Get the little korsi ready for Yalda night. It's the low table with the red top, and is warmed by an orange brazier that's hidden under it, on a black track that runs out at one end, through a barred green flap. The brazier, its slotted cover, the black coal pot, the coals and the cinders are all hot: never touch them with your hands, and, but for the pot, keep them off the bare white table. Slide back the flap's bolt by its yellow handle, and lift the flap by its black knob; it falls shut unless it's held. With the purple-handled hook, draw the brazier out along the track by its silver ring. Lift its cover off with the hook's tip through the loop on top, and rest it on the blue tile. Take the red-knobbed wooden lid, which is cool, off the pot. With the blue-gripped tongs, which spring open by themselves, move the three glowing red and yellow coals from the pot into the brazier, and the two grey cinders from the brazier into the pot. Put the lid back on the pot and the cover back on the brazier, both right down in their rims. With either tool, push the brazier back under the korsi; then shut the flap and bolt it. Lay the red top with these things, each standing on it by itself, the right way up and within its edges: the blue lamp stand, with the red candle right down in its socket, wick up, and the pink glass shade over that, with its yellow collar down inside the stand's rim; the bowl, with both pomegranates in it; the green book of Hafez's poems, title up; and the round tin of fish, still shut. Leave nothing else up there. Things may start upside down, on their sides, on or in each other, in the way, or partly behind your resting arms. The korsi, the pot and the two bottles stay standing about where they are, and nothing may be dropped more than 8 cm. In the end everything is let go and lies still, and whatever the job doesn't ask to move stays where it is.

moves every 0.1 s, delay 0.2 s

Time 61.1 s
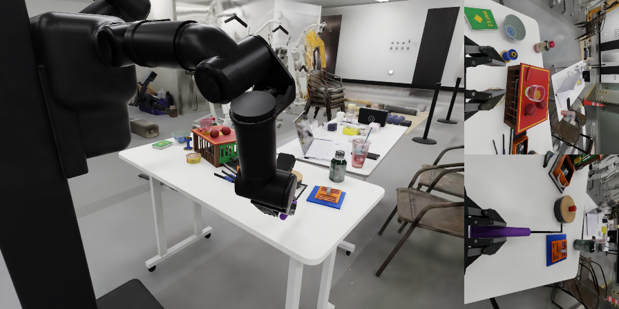C521 R539618441540566564585500448020e494509372 L422571585568557545555500416041e308497560

R493515500501500500490
R496509500
R498508499
R499508500
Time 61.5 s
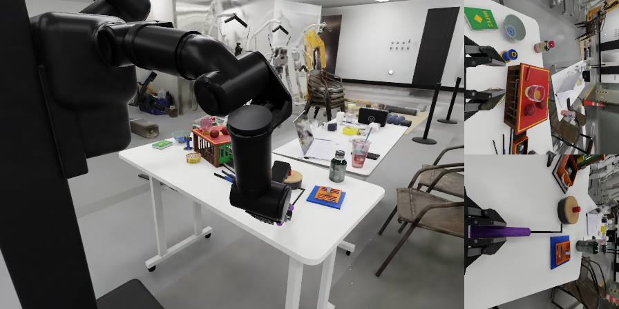C521 R536624441540565565585500447020e493514373 L422571585568557545555500416041e308497560

R499508500
R499508500
R499506500
R499505500
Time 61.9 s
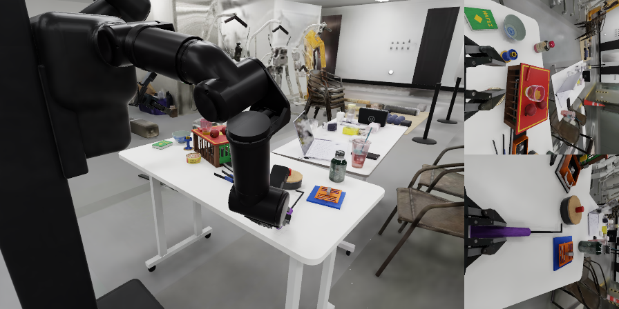C521 R536627441540565565585500447020e493517374 L422571585568557545555500416041e308497560

R500505500
R500503499501500499525
R500501500501500499525
R500501499500500500522
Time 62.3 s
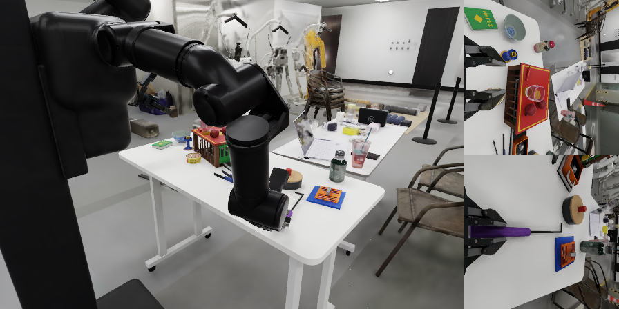C521 R536628442541564565585500447022e492518374 L422571585568557545555500416041e308497560

R500501499499500500506
hold
hold
hold
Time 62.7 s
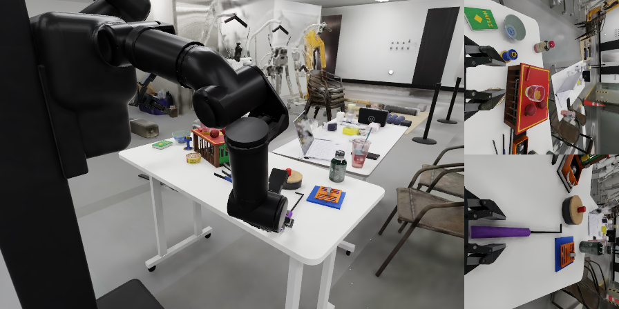C521 R535628441541564565585500447044e492519374 L422571585568557545555500416041e308497560

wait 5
R498497497
R497495494
R494490490
R491487488
R493485495
